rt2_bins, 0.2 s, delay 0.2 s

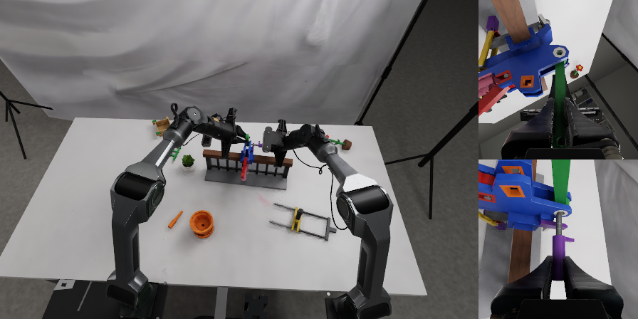R 497 -57 151, 41 49 -77, 90 -6 44, 14. L 471 28 218, 25 -72 -64, 89 -9 45, 11. Camera -98 10 910, 57 4 -82, 6 -100 0

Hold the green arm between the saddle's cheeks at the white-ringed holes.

0 128 130 128 128 128 128 255 128 128 128 128 128 128 255
